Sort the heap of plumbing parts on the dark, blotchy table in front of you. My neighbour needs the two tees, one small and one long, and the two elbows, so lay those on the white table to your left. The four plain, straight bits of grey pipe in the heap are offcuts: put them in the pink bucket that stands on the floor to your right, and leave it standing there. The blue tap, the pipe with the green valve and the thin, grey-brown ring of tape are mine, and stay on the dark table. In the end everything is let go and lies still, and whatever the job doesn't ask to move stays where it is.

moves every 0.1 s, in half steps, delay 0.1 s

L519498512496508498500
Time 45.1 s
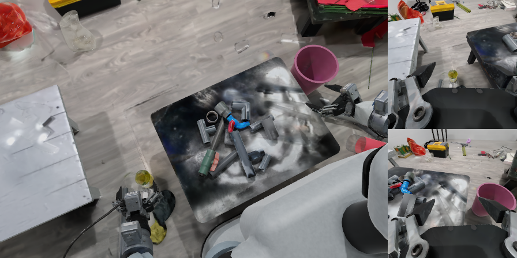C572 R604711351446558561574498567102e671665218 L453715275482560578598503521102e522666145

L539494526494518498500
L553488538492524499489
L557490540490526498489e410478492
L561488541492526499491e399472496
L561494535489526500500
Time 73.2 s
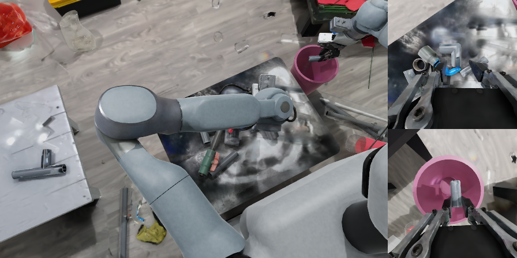C572 R633744407490599511514490598024e678641322 L549721339503594535600500491053e464618291

R506572496 L504550511
R503570497 L502540512
R503570497 L498536510
R505570498 L501534509
R505572498 L502534510
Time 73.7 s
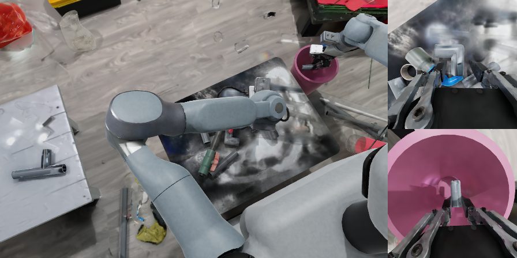C572 R633762407490599511514490599024e673649324 L550731342503594535600500492053e466627293

R505572498 L500522504499500502467
R505570498e476546500 L498508499499500502467
R507570499e474548500 L501502498500500500477
R504568500 L500502500500500500489
R506560501 L500502500500500500489e503488503
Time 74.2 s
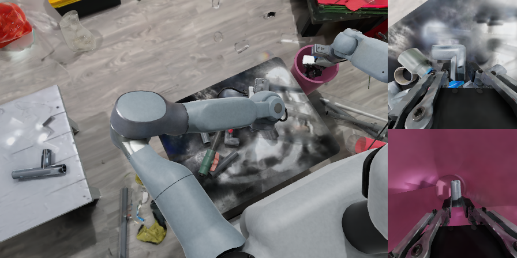C572 R633781407490599511514491599024e666659326 L550735343503594535600500492033e467629294

R508554501 L501502498500500500489e503488503
R506542501 L499488497
R507532499 L499472497
R506526501 L499452502
R506528501 L500440504
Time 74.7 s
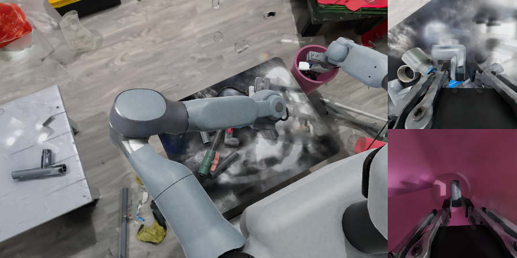C572 R633792407490599511515491598024e660666327 L550732342502594534600500492033e467626294

R504524500 L502436505
R504518500 L502442505
R504514500 L501452503e487496490
R502512501 L501462503e487506490
R504506500 L504470500
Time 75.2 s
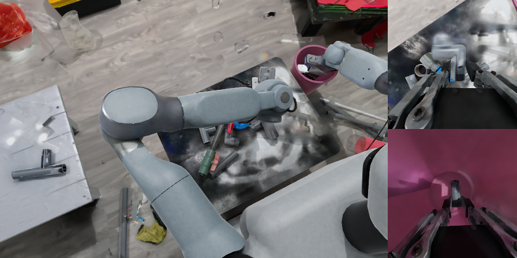C572 R633797407491599511515491598024e656669328 L549719343502594534600501492033e465621292

L504476500
L502478501
L500482500
L500484500
L499484502e495502496
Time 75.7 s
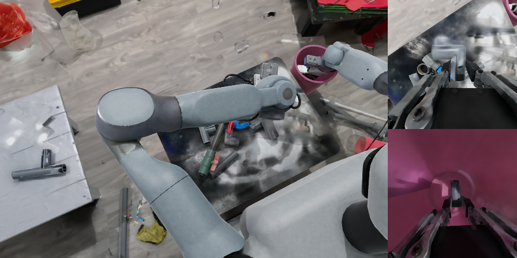C572 R633798407491599511515491598024e656669328 L550714343503594534600500492033e464620291

L502484501e495504496
L503486499
L503492499
L500496500
hold
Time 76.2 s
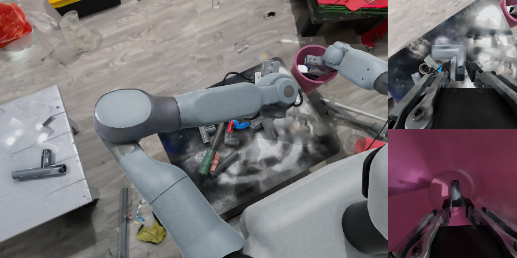C572 R633798407491599511515491598024e656669328 L550711343503594534600500492033e463620291

hold
hold
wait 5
R499500502501502498521 L477500497
R499500502501502498521 L454500495
R498500499500500500516 L435500494500498500490
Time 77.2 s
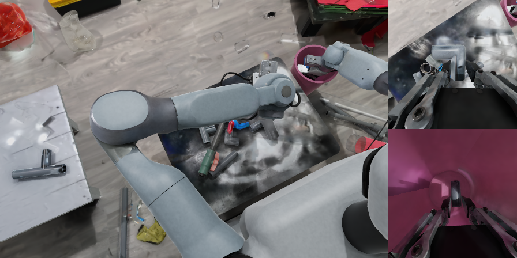C572 R633798407491599511515490598033e656669328 L547711343503594534600500492033e461620289

R499500497500500500505 L434500491
R500472500 L431500492500496500490
R500442500 L431502492
R497426503 L442502493
R487422505 L453500493499498502490
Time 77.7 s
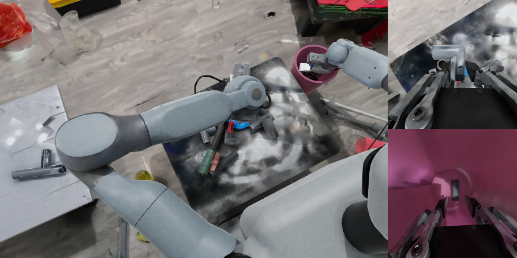C572 R635791406492599511515491598043e661665327 L529711341502594534600500495033e449619277

R485422504 L459500495
R489448506 L472500499
R489448504 L470500498
R492436499 L465500496500498500490
R495422507 L454500495
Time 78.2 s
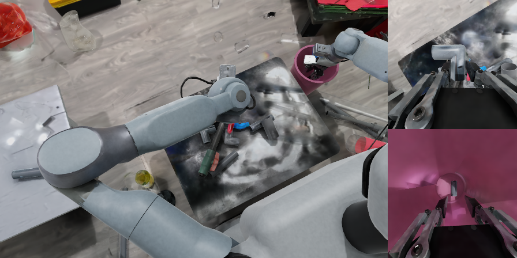C572 R634775406492599510515491598043e669656325 L520711340501594534600500496033e443618269

R491446505 L471500496e488482477
R489446504 L470500498e488478477
R493434501 L462498497502498501490
R495420507e522476485 L452500495
R493446506e514488488 L471502496
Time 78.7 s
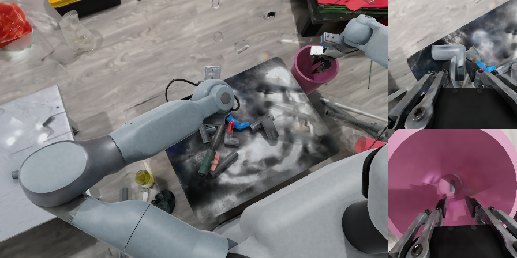C572 R634759406492599510515491598043e674649323 L510711338501594534600500498033e439615262

R490450502 L471500496e493478480
R495438496 L464500498e491472475
R498420506 L451500498501498503490
R495444507 L467500497
R487450494502492501500 L467500497
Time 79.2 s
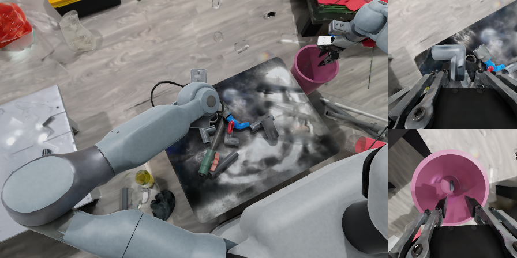C572 R634744406492599511515491598043e678643320 L502712337500594534600500498033e436612255

R480440481500484500500 L460500498500498500490e494476473
R477428482500482500500 L451502496e495472472
R482456492502488501500 L467498501
R475466483502482501500 L458500497
R468464464498472499500 L441500494500498500490
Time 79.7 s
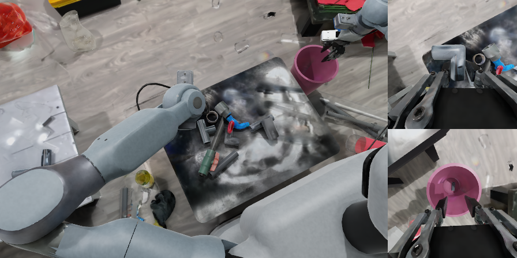C572 R630732402491599509503491600043e681638318 L493712336500594534600500499033e435608248

R456466455499464497500 L424502494500494500490e491476455
R455476452501462498500 L426500494e497468462
R453484447498460499500 L422498495501496503490
R457486449499460497500 L423500493501494503490
R454486450501462498506 L427502492
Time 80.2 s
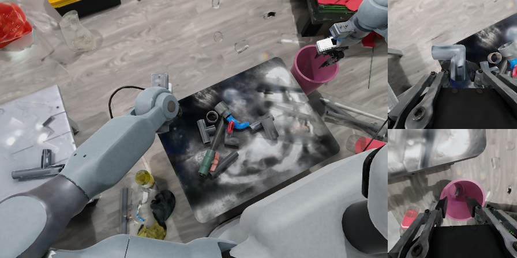C572 R621726390490599505471493595043e683636317 L476712334499594535600500502033e432605237

R457486449499462497506 L426500494500496500490e503474473
R457488449499460497500 L426500494e505464478
R454488450500460500500 L420498494498496504490
R453488447500462500500 L422500490499494502490
R455488448499462497500 L424500494
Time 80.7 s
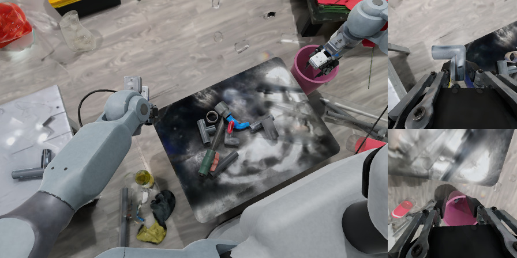C572 R611723377491600501439494579048e683635317 L458712332499594534600500504033e432602229

R453488447499460497500 L424502494500496500490e506474487
R450488448501460498500 L424500494500494500490e509464495
R452488449501462498507 L418498493500494504490
R453488447501460498507 L421500492
R453488447501460498505 L423502491e505482498
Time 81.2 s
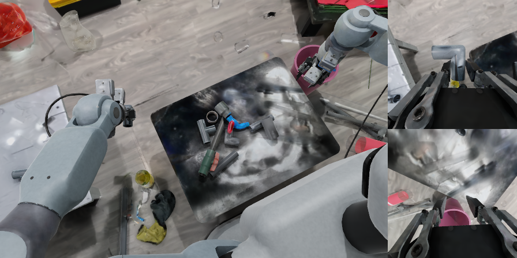C572 R601721364495600498416496553052e681637319 L441712330498594535600500507033e433599225

R453488447501460498500 L423500493500494500490e508472506
R453488447503460499500 L419498491498494504490
R455488448502462501500e482498523 L421498492
R455488448500460500500e478494525 L423500491
R454486450501460498500 L422500490500494500490e509474519
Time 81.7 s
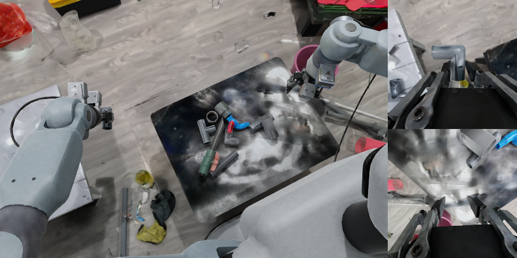C572 R591718351497600498402498520055e677638324 L423712328497594534600500509033e434596224

R453486447503460499506 L422504488500494500490e513468530
R455488448503460499506 L418498489498496504490
R458488447503460497500 L418500489
R459488449503460497500 L422502490499496502490
R462488453503462499500 L422502490e509486539
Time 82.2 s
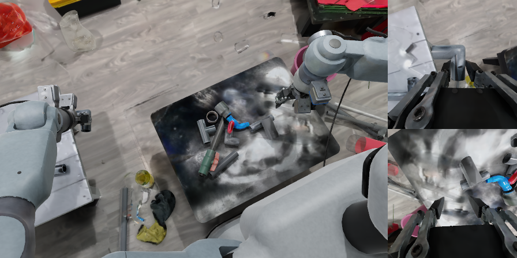C572 R580716338500600499401499485060e669636332 L405712326496594534599499512033e435593229

R464488456503466499500 L422502490499496502490e512484547
R472490464503474499500 L419500487498494504490
R478492471500478500500 L419504485498494504490
R480494476500482500500e473472521 L422504488
R482494477503484499500e473466523 L422504490499496502490e503518545
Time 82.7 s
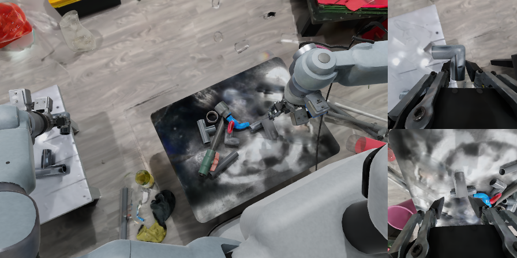C572 R572713329500600500408500461060e661633339 L387713324495594534599500515033e436593236

R486494481503484499500 L423514491e501526548
R486496481500486500500 L423524486
R491498490500492500500 L446546490
R495498496e491460507 L465560496498496504490
Re493450506 L489564500
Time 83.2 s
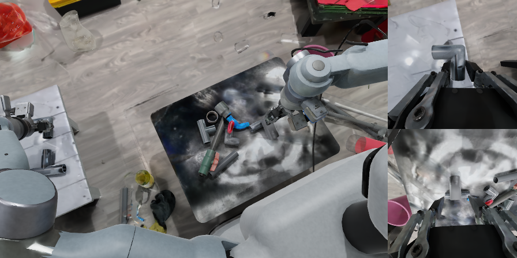C572 R569713326501600500413501451060e656628343 L372719322494594534599500517033e435602245

R503498503 L496560500
L497546501
Re495468502 L497534501
Re495464502 L497516503500500500523
R503498503 L497506501500500500523
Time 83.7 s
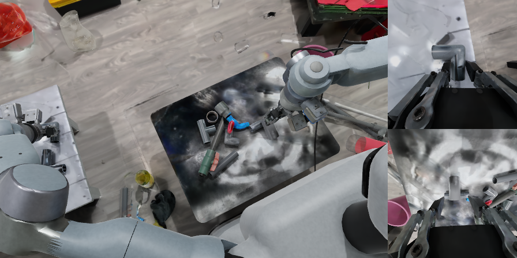C572 R569713326501600500413501451060e655621344 L371731322493594534598500518034e435610249

L499500502500500500518
L501500503500502500505
hold
hold
hold
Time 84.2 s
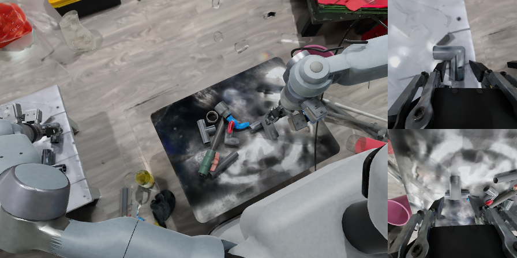C572 R570713326501600501413501451060e655620344 L371731322494594534598500518054e435610249

hold
hold
L501478492
L503456484
L502440479
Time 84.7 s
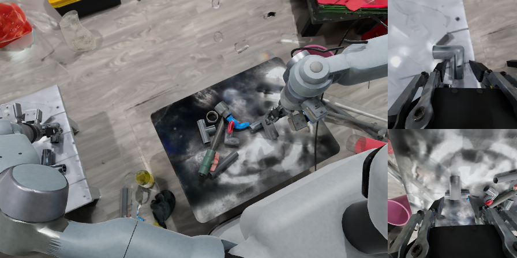C572 R569713326501600501413501451060e654619344 L371729321494594534599501517054e435608248

Re491464501 L504444480
Re488454502 L503452482
R504498506 L502462486
L502480490
L503484493e506480501
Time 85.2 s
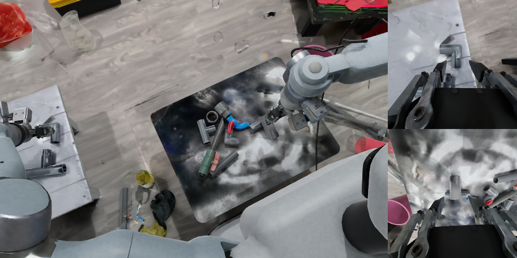C572 R569712326501600501413501451060e653614344 L371717317493594534599501517054e435599241

Re489460500 L503484488e508478501
Re487456499 L499480491
R502498505 L502484494
L502488494
L501488492
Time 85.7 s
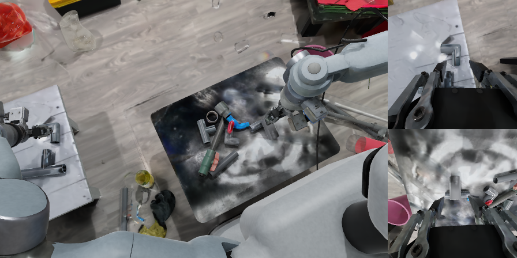C572 R569712326501600501413501451060e652610344 L372713316493594534599501517054e436595241

Re490468498 L501490492
Re490466498 L501490492e507484505
R503500503 L501492494e508486508
L500496496
hold
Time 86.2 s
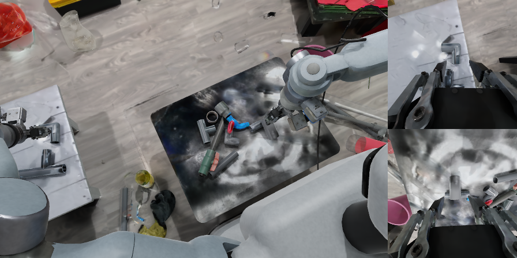C572 R569712326501600501413501451060e651607344 L372711315493594534599501517054e437593241

hold
hold
hold
hold
hold
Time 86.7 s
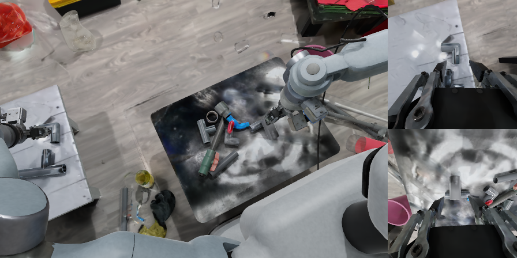C572 R569713326501600501413501451060e650606344 L372710314494594534599501517054e437592241

hold
R500524500
R503548499
R507556494
R505550493
R503542497
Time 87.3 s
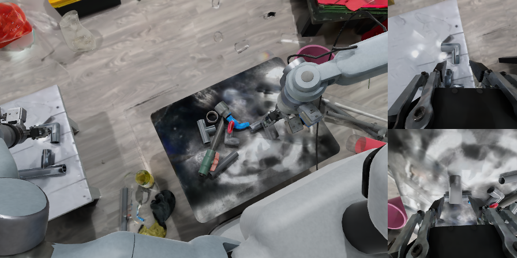C572 R569721326500600501413501451060e649609346 L372710314494594534599500517054e437592241

R503538497
R503536497
R503536497
R503522497500502500467
R503508497500502500467
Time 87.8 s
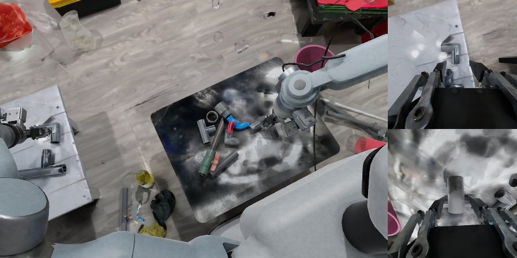C572 R569729326500600501413501451056e646613347 L372710314494594534599500517054e437592241

R501502498498500499477
R501502498498500499489
R500502500500500500489
R501502498500500500489
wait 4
R501486498
R501470498
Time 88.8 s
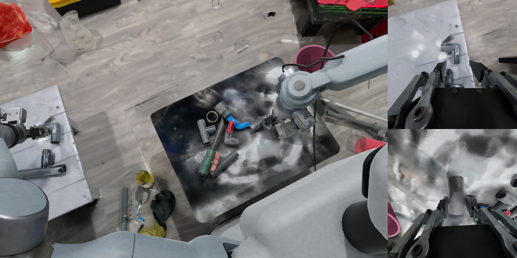C572 R570730326501600501412501452039e646613347 L372710314494594534599500517054e437592241

R497446503
R496430505
R495426507e525476482
R495430507e522476484
R494458504
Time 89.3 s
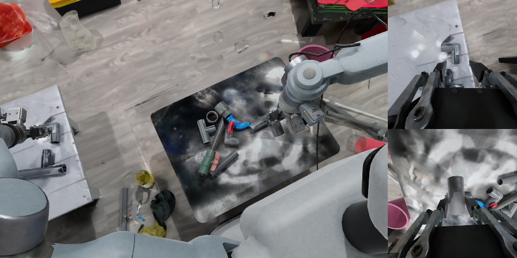C572 R570716325501600500412501452039e650608345 L372710314494594534599500517054e437592241

R496484505
hold
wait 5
R510500513500510500490 L524500500498498499500
R520502524500518500490 L548502499
R530506537499530497490 L569504501500500496500
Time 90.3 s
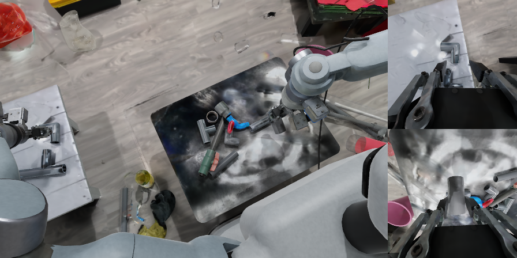C572 R571712327501600501411501455039e653607343 L374710314493594533598501518054e438591240

R537508544499536497490 L577506498499500493500
R540510550499538497490 L576506496496500494500
R540510548499540497490e532498477 L575504498e516466498
R540508548499540497490e529496478 L576504500498500495493e519466502
R540508550499540497490 L575506498498500495493
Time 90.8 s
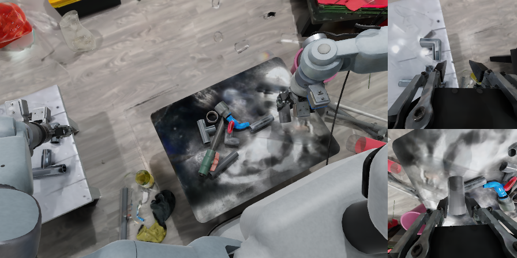C572 R580714337502600499401502486039e662609337 L392711315496595532598498519053e440583236

R541508551499540497490 L573506497498500495495
R542508549499538497490 L576504496
R542508549498538499490 L575504498497500497500e520470509
R540508550498540499490 L577504498496500494500e521470516
R541508551499540497490 L573504497
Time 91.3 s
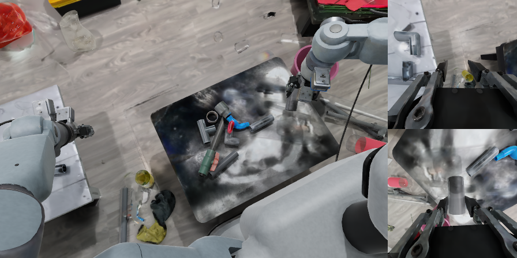C572 R590715349503600496402504521039e670611332 L410712315499595531598495520048e444577235

R542508549497540497490 L571506496497498497500
R542510549496540498490 L575506498
R541510551498538499490 L576504500498502495500
R543512547498540499490 L576502500498502495500e519480517
R543512547496540498490 L574502501497500497500e520478519
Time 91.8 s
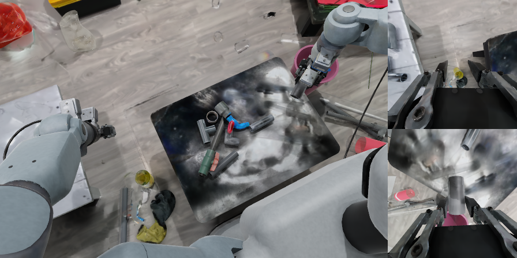C572 R599717361502600493415505553039e674613328 L428713314502596529597492522048e447573236

R545512548496540498490e504496495 L573504497497500497500
R545512548498540499490 L575506498
R546508550498538499490 L574504499498500495500
R544508549498538499490 L576502500498500495500
R546510550498540499490 L572502500499500497493
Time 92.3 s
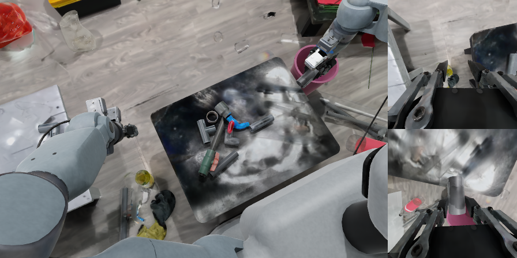C572 R609718373499600490439507579039e675613326 L446714314504596527597489524048e450569239

R544512549498540499490 L574504499498502495493
R544512549498540499490 L574504499498502495495
R544510549498540499490 L574504499497500497500
R544512549497538501490 L578506497497500497500
R543514551497538501490 L575506498498500495500e496508509
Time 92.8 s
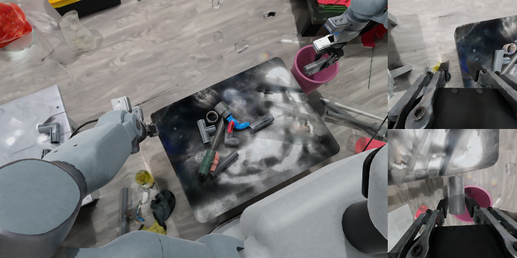C572 R619721385494599489470509595039e675615327 L463715314506596526596487525042e453567243

R544518549498538499490 L576506496e491512507
R544520549498538499490 L576504500500500496500
R537522540498532499490 L577504498498502495500
R531522533501526498490 L575506498498502495500
R523522523500518500490 L575506498498500495500e486524513
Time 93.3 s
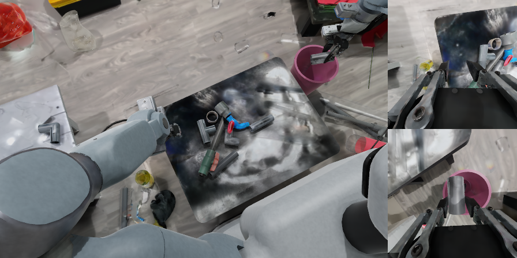C572 R628725396489599490501510599039e673616329 L481716314509596525595484526042e453569247

R518522519498514499490 L576506496e478532510
R515524515498512499490 L574504499498500495500
R510522511501508498490 L566504498
R510518507501506498490 L542502499499502497500e482528505
R503520503 L536502498e471536496
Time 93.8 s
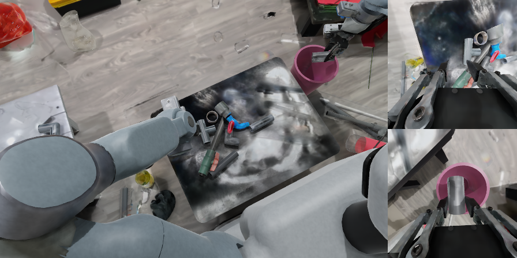C572 R631729400488599491512511599039e672618331 L497717314511597523594482528042e452573252

R503524503 L534502502500500496500
R502520501 L529502499
R502510501 L520502500e481528498
L520502498e476534494
L524500500
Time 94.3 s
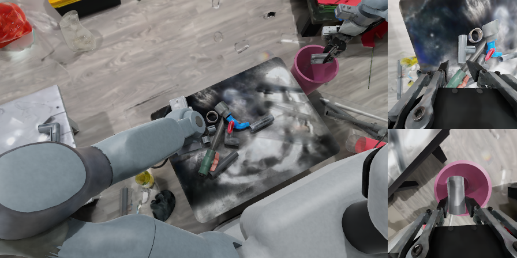C572 R632733400488599491513511599039e671619332 L503717313512597523594481528042e447579252

L515500500
L511502500501500498500e482528492
L513502501e475536492
L518502499
L517500501
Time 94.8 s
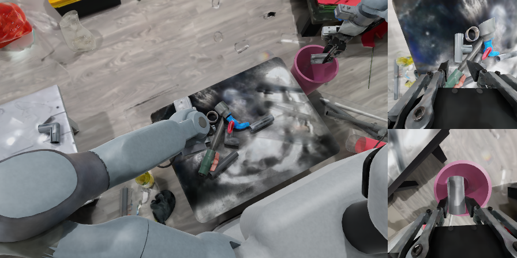C572 R632733400488599491513511599039e671619332 L506717314513596523594480528042e444585251

L511500500e485526495
L507500499e483526493
L507500499
hold
hold
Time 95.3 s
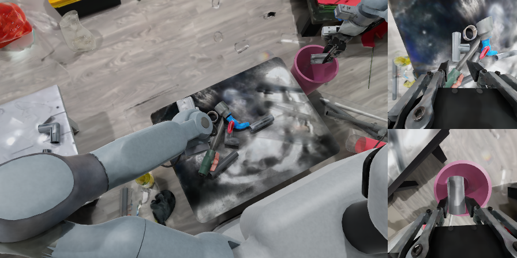C572 R632733400488599491513511599039e670619332 L508717313514596523594480528042e442589252

hold
R504524502 L504524506
R507546503 L507548509497502501500
R512562498 L508554508
R509568499 L504548511e490560524
R505570498 L504542511e484564513
R506568496 L508536508
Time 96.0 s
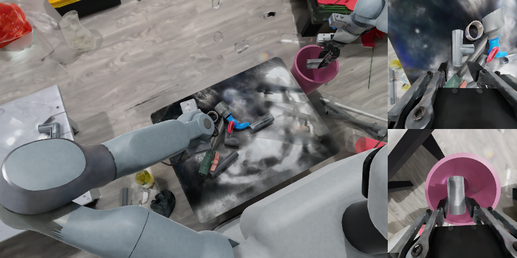C572 R632746401488599491512510599039e666624336 L509728315513597522595481527042e442597258

R506568496 L507532509
R505568498e479546513 L505532509
R505568498e478550510 L502520505500500500474e491536501
R505568498 L501508503500500500474e487534490
R505568498 L503500503500498500483
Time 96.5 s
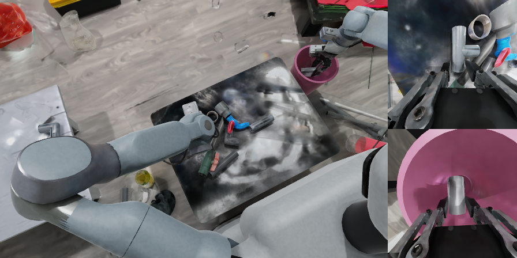C572 R632763401488599491512510599039e661633339 L510735317513597522594481527030e440605261

R507568499 L501500503500500500490
R507562499 L501500503500500500490
R507556499 L501500503500500500490e491520490
R506542501 L499484502e487516479
R507532499 L500468500
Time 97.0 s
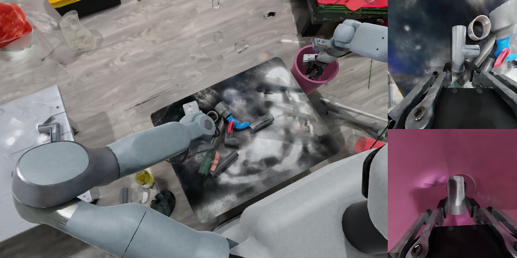C572 R632778401488599491512511599039e653643342 L510734317513597521594482527027e439608259

R506524501 L501452503
R504520500 L501450503
R502514501 L500454504e489498471
R502508501 L499470502e487512475
R502508501e498516495 L502476501
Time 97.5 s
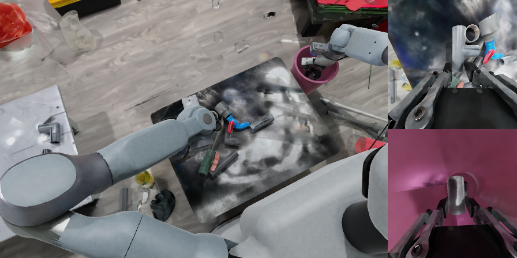C572 R632784401488599491513511599039e650648342 L510724317513597522594482527027e437606254

R502508501e498516495 L502478496
R499508497 L499478502
R501506498 L499480502e492512483
R501506498 L497484501e490518483
R500506500 L503486499
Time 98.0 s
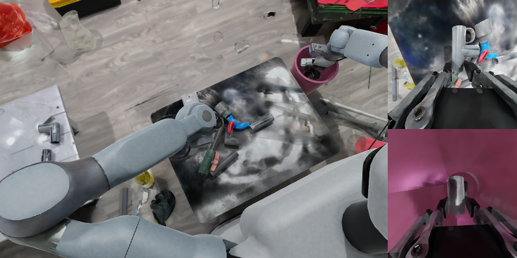C572 R633786401488599491513510599039e649650342 L510719317513597522594481527027e436607251

R500504500 L501486498
R503504499 L498486499
R503504499 L497488501e493516486
L497492501e494518489
hold
